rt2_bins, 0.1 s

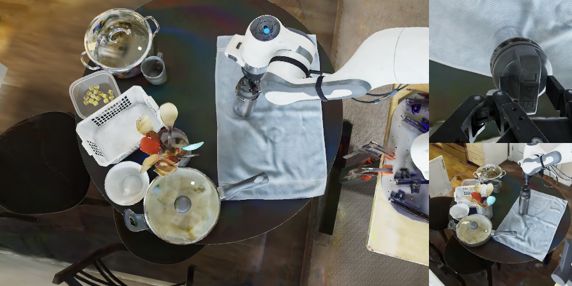R 664 -45 266, 0 0 -100, -53 85 0, 48. Camera 667 400 1383, 5 -19 -98, -97 -26 0

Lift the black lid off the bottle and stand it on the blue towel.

0 128 128 128 128 128 128 231
